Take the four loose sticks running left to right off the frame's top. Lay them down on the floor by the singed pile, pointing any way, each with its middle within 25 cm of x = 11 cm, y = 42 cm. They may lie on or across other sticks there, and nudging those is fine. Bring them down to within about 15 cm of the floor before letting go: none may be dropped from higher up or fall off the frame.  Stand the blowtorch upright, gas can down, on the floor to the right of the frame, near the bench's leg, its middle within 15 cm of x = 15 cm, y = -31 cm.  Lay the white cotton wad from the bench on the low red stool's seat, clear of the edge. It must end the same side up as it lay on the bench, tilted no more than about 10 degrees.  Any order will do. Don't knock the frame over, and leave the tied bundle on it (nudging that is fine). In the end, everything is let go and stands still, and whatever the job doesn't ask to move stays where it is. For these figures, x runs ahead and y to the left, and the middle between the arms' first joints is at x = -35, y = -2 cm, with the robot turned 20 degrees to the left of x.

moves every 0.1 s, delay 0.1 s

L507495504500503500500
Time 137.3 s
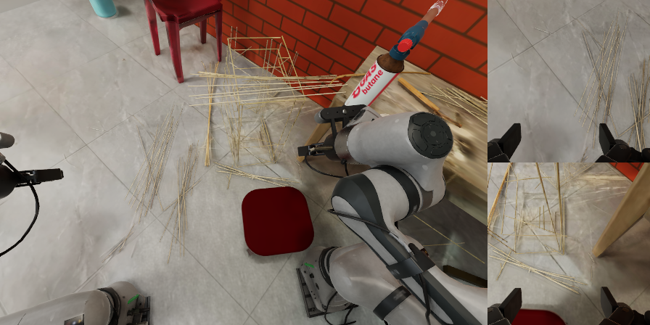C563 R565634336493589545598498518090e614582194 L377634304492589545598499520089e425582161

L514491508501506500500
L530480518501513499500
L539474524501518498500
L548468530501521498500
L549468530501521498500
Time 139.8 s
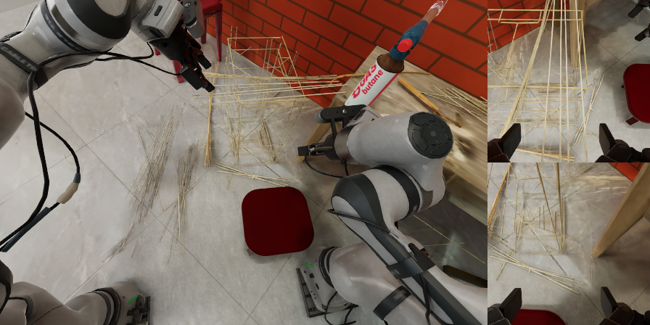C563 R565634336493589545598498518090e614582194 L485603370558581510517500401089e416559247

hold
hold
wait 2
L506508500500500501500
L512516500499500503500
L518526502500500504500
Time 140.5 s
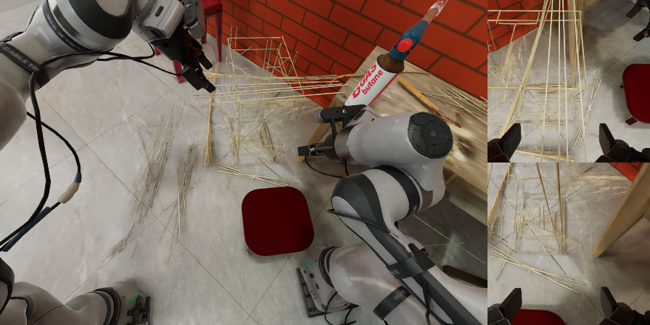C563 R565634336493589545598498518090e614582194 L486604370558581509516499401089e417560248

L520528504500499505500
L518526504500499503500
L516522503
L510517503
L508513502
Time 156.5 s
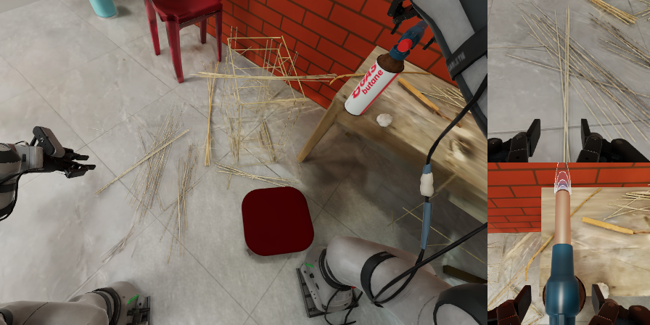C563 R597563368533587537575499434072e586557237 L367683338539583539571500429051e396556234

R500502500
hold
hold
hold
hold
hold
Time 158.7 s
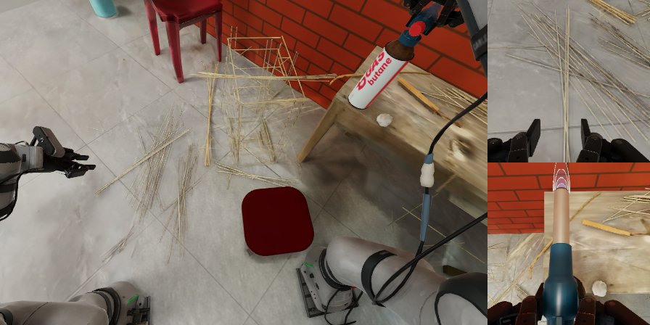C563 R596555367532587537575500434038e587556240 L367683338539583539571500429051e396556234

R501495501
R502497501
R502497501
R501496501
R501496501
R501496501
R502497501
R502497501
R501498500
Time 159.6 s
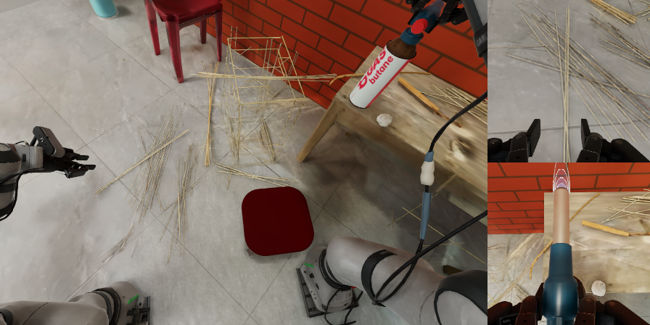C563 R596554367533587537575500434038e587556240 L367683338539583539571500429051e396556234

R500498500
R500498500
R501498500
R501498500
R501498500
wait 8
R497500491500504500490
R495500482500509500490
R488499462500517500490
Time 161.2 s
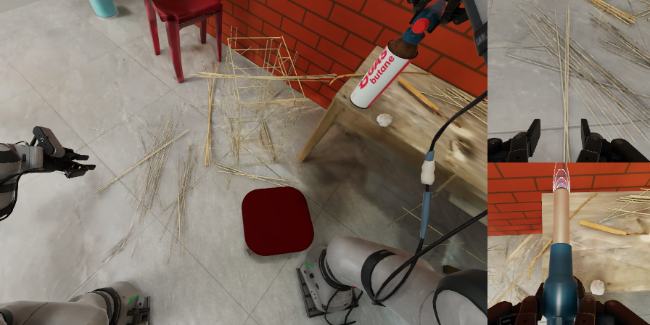C563 R596553365534587536572500431038e586556240 L367683338539583539571500429051e396556234

R484498449501522500490
R481500438500526500490
R481502437500529500490
R485516443499531500490
R487526451500531500490
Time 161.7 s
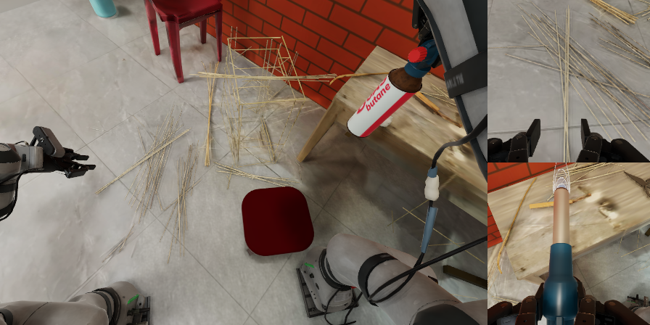C563 R588554336547587517534500406038e579559231 L367683338539583539571500429051e396556234

R492547465500524500490
R496558475500518500490
R502568489501515500490
R505569497501513500490
R505569501501512500490
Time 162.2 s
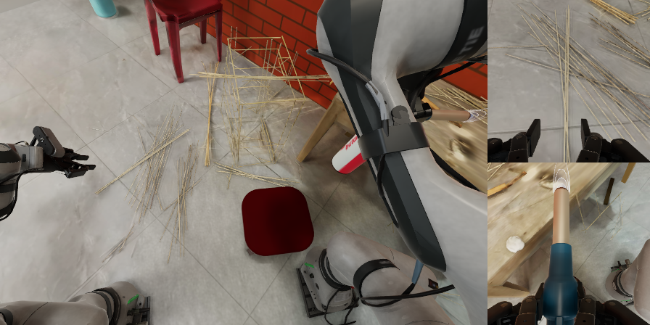C563 R586579322550586498496500400038e571566220 L367683338539583539571500429051e396556234

R506568499500513500490
R505567499501508500490
R505567500
R505568498
R505569497
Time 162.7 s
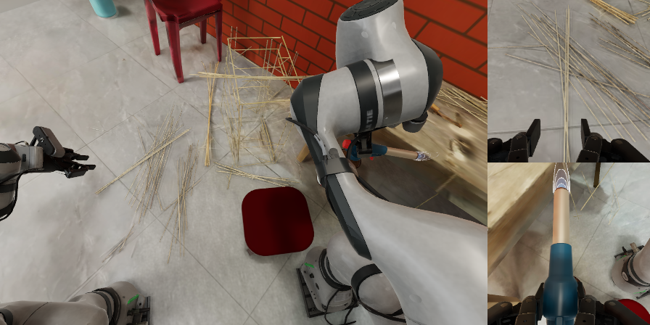C563 R588614322550586491482500402038e568571213 L367683338539583539571500429051e396556234

R506568500
R507567501
R509565504
R510564507
R512555512
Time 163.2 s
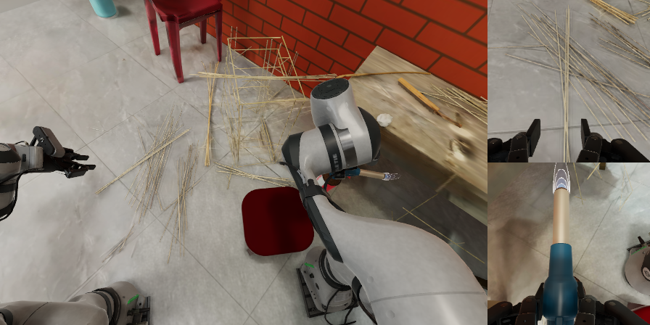C563 R592648323550586492483500401038e567573211 L367683338539583539571500429051e396556234

R514547515
R513534513
R511529510
R506522504
R503518502
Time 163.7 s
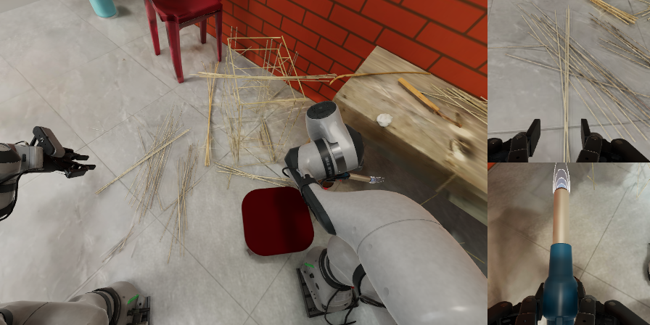C563 R597669330549587492483500401038e566567222 L367683338539583539571500429051e396556234

R502515499
R503513499
R503507499
R502502499
R501500499
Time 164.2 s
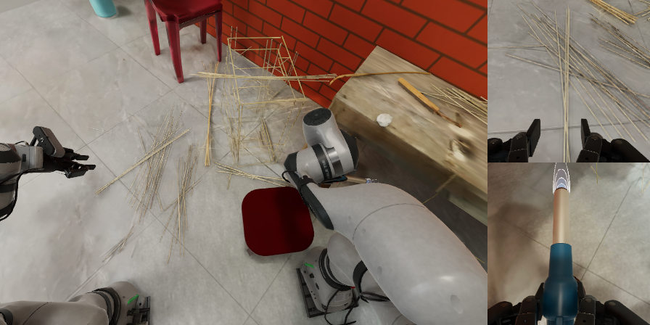C563 R597675330549587492483501401038e566565226 L367683338539583539571500429051e396556234

R501500498
R502500497
R502500497
R502500498
R502500498
R502500498
R502500498
R502500498
R502500498
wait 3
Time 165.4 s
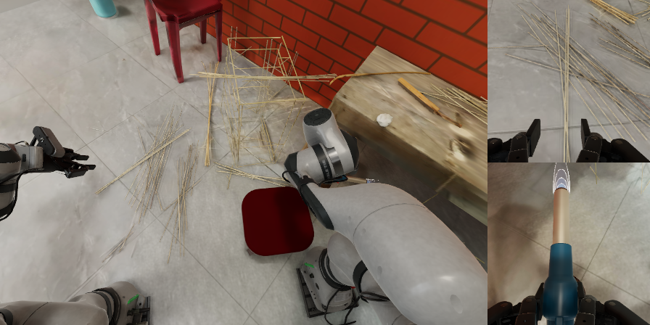C563 R598675330549587492482501402038e566565226 L367683338539583539571500429051e396556234

hold
R500500499500500500531
R500500500500500501531
R500500500500500501531
R499501499499500500522
R496494497499500500512
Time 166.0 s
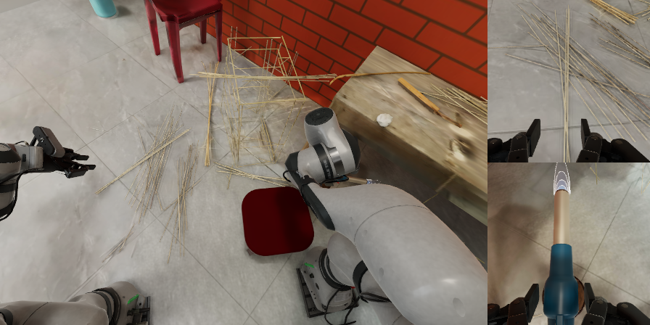C563 R598674330549587492482501402061e566565225 L367683338539583539571500429051e396556234

R494485497
R490466493
R486455489
R484444488
R486442490
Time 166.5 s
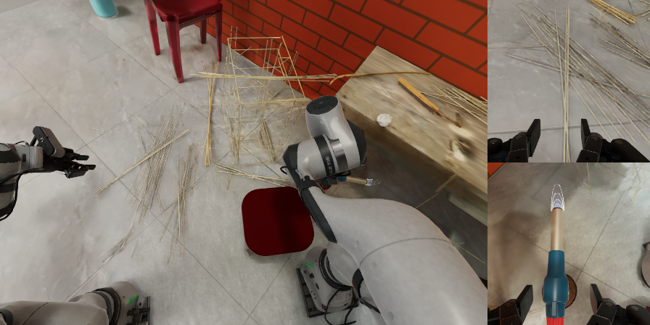C563 R594658327550586492483501402069e567569216 L367683338539583539571500429051e396556234

R493451495498488502500
R497461498496477503500
R501469498497474503500
R502468499497475503500
R503465501497475503500
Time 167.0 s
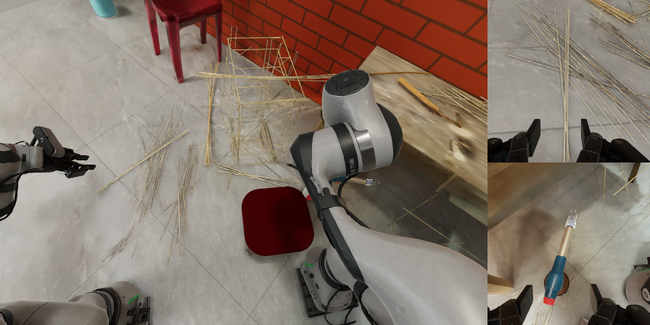C563 R591634325548588504514497401069e574575204 L367683338539583539571500429051e396556234

R503465501497475503500
R502466501497475502500
R503467502496475502500
R504470504496475502500
R506472506496474503500
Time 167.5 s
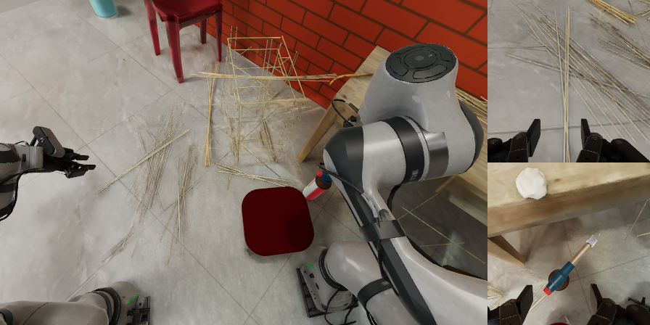C563 R592615326539590519557493418069e586577197 L367683338539583539571500429051e396556234

R507476508497474503500
R509478509497475503500
R511481512497475502500
R512483514497474502500
R513486517497474503500
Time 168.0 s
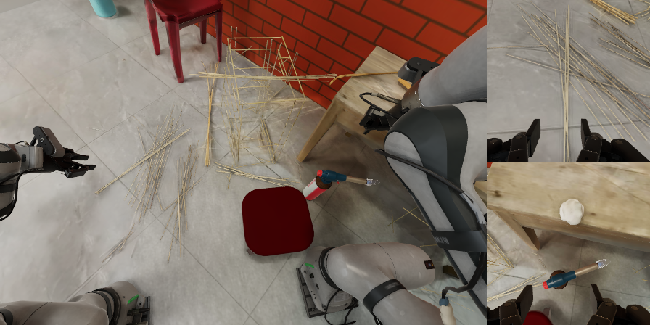C563 R597603330523593529589492454069e599576198 L367683338539583539571500429051e396556234

R515489518496475503500
R517492520496475503500
R518494522497474502500
R520496524497474502500
R521498524497475502500
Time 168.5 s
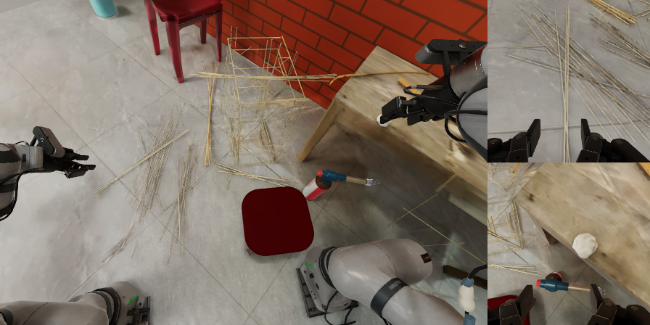C563 R605598338506595530600495496069e610571205 L367683338539583539571500429051e396556234

R520501524497478502500
R519502522497481502500
R514502517498485502500
R510502515498488502500
R505502510499491501500
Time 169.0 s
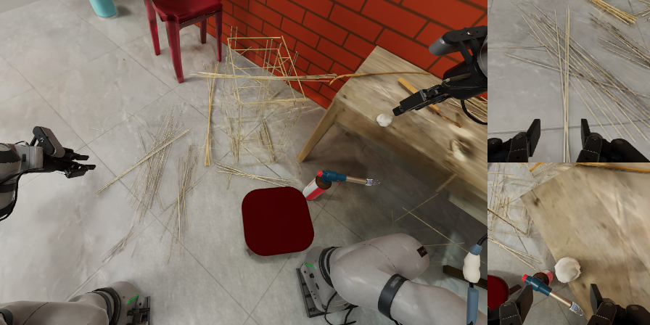C563 R616598349491596525594499535069e620566217 L367683338539583539571500429051e396556234

R503501507499494501500
R500500504
R499500503
R497501502
R497501502
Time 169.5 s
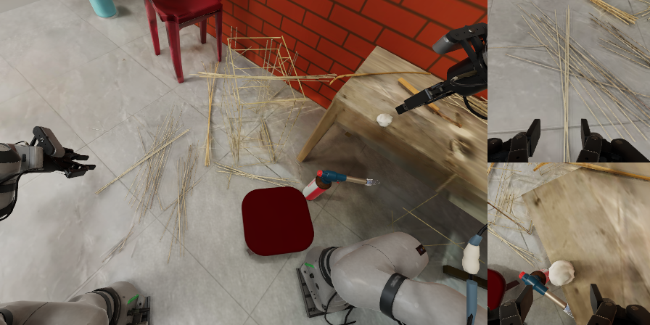C563 R618598351489597524591500542069e621565220 L367683338539583539571500429051e396556234

R497501502
R497501502
R497501502
R498500502
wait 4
R499509501
R498517502
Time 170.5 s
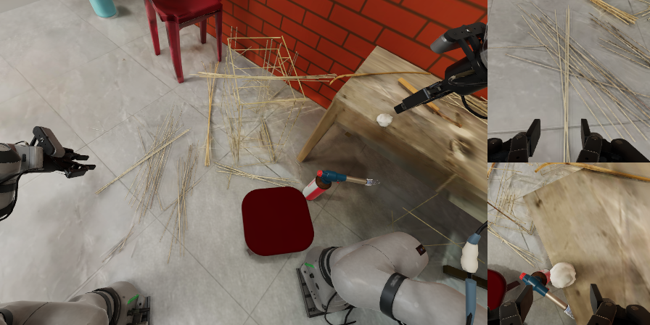C563 R617599352489597523591501542069e621565220 L367683338539583539571500429051e396556234

R496527503
R496529504
R497528504
R498525505
R499518504
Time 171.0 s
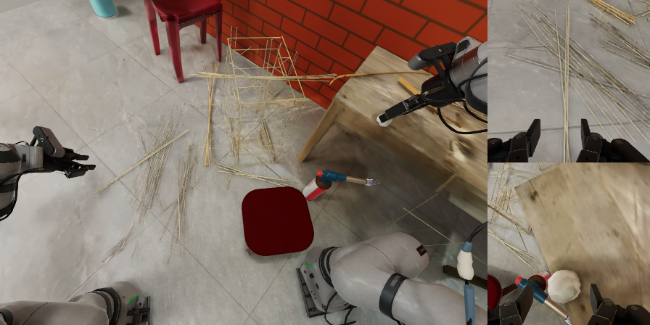C563 R615611354488597523591501542069e621566219 L367683338539583539571500429051e396556234

R500513503
R500506501
R500502500
hold
hold
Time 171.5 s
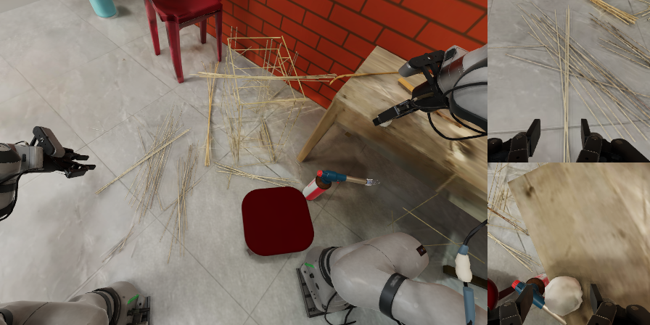C563 R615616355488597523591501542069e621566219 L367683338539583539571500429051e396556234

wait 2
R500500500500500499460
R500501500500500500460
R500501500500500500460
R500500500500500500460
R500500500500500500460
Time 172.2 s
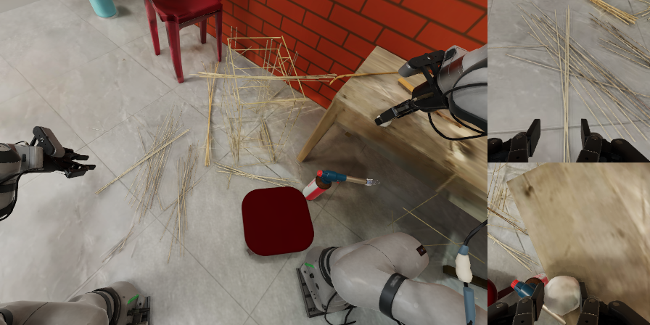C563 R615616355489597523591500542044e621566219 L367683338539583539571500429051e396556234

R500500500500500500467
R500489500500500500466
R500478500500500500466
R496468496
R491467493
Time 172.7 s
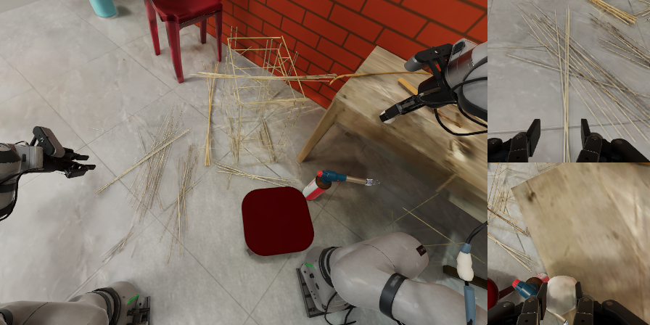C563 R615610354489596524591500542034e621566219 L367683338539583539571500429051e396556234

R490476493
R491485494
R496496497
R498499499
hold
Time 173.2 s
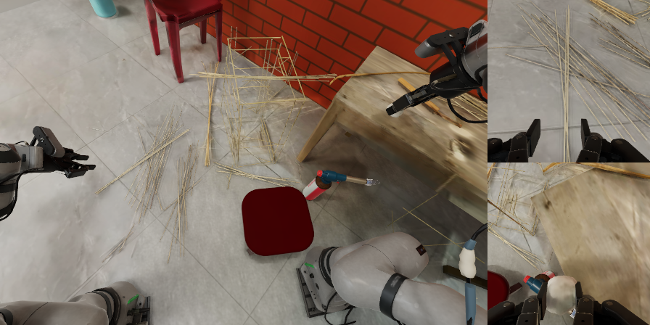C563 R612601352489597523591500542034e620565219 L367683338539583539571500429051e396556234

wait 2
R493499494500503501490
R486498489500506500490
R471497476500512499490
R462498468500517499490
R454504461500520500490
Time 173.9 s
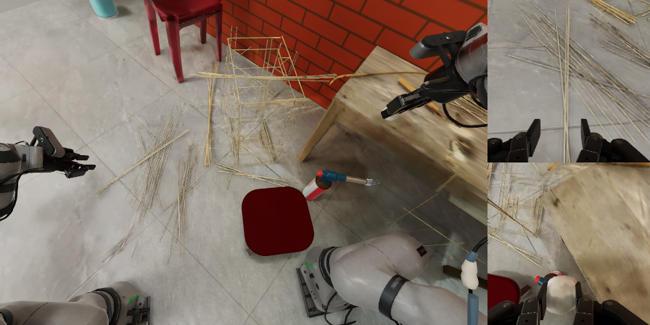C563 R604600345492597524596501529034e619568214 L367683338539583539571500429051e396556234

R453510459501522500490
R454519460500523500490
R454525462500523499490
R458533465500522500490
R459537467501521499490
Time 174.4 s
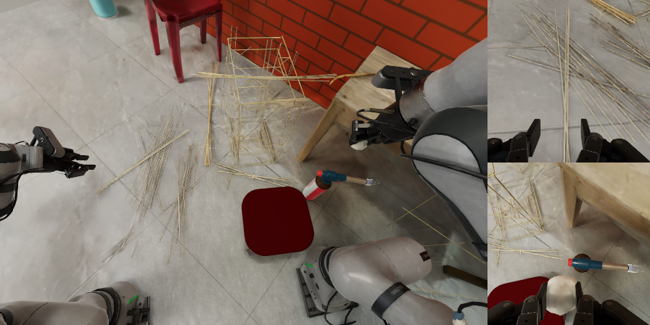C563 R580608324502597525599500489034e611578198 L367683338539583539571500429051e396556234

R463542469501520500490
R464545471501520500490
R466547473500520500490
R466547473501520500490
R466547473501518500490
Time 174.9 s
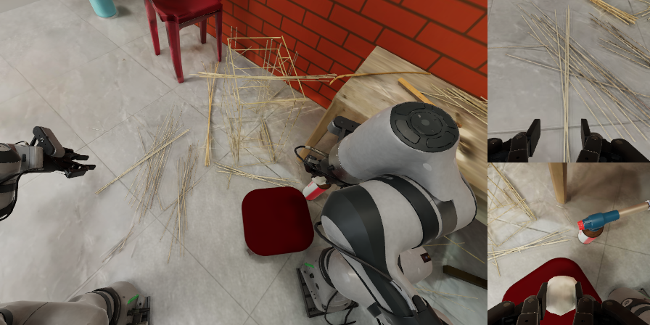C563 R562631308512597522588500453034e604589187 L367683338539583539571500429051e396556234

R466549473501516500490
R467551474500517500490
R469552476500519500490
R477550483500515500490
R483548490501510500490
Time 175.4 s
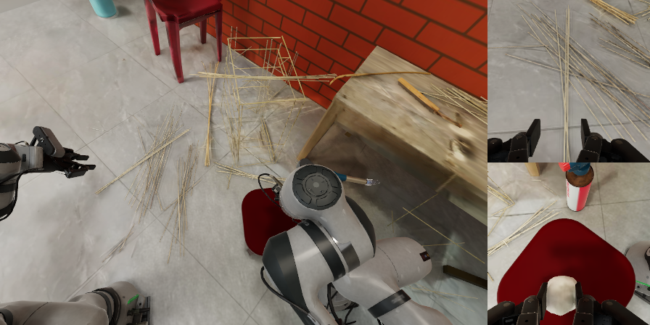C563 R546656294519597517569500427034e601595183 L367683338539583539571500429051e396556234

R492542497501505500490
R497538499
R499528501
R499522501e495500500
R499516500e494502499
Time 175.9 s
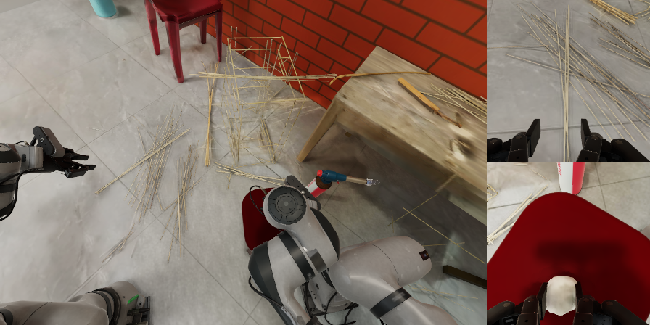C563 R544675292520597517564500423034e599593183 L367683338539583539571500429051e396556234

R500513500
R500507502
R499503501
hold
hold
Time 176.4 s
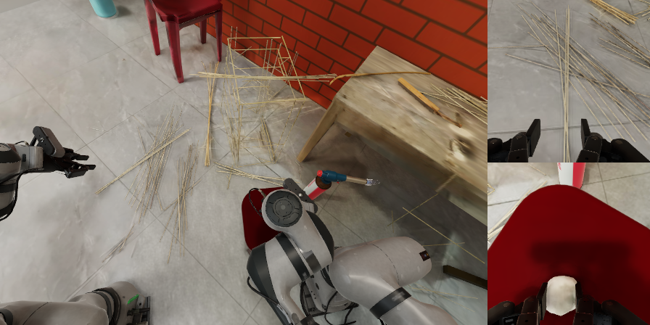C563 R543679292520596517564500423034e598594183 L367683338539583539571500429051e396556234

hold
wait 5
R500500500500500500540
R500500500500500500540
R500500500500500500540
R500500500500500500536
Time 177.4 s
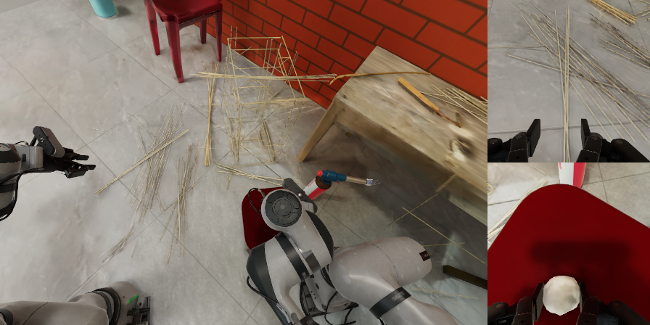C563 R543679292520596517564500423044e598594183 L367683338539583539571500429051e396556234

R498491498500500500527
R497482497500500500517
R494463494500500500507e499512493
R493452492e498512493
R491447490
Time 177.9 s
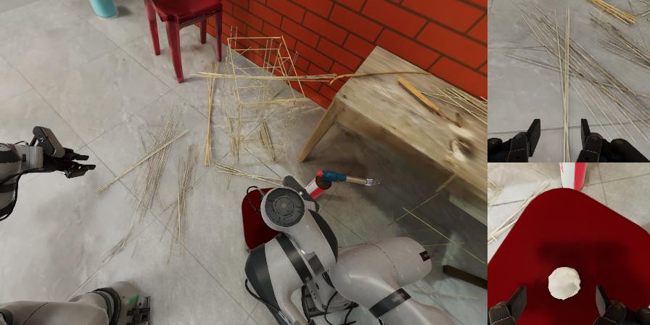C563 R541670291519597517564501423081e598595182 L367683338539583539571500429051e396556234

R493451491
R495460494
R496468494
R498479496
R499485497
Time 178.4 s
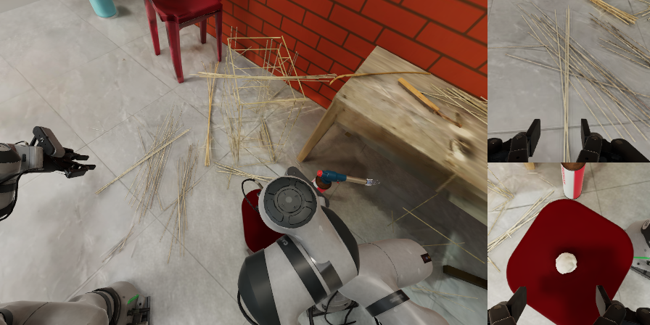C563 R537649287519597517564501423081e597596182 L367683338539583539571500429051e396556234

R501493499
R501498499
R502500500
R502500500
hold
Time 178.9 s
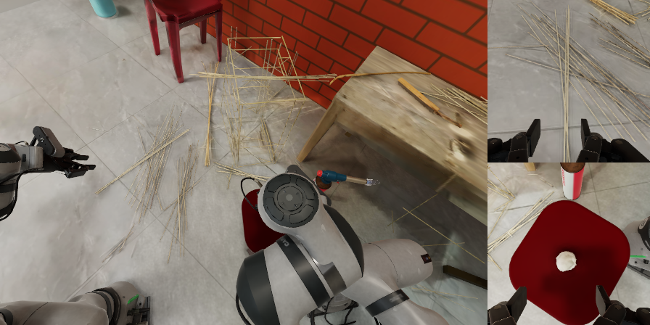C563 R536646287519597517564501423081e596596182 L367683338539583539571500429051e396556234

hold
hold
hold
hold
hold
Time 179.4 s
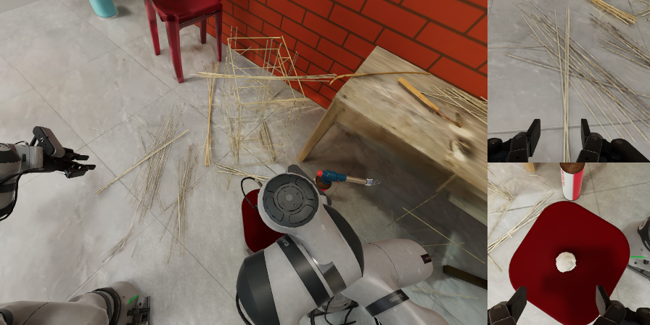C563 R536646287520597517564501423081e596596182 L367683338539583539571500429051e396556234

hold
hold
hold
hold
hold
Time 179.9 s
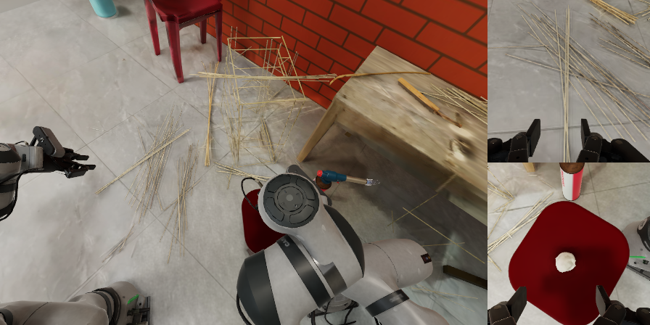C563 R537646287520597517564501423081e596596182 L367683338539583539571500429051e396556234

done
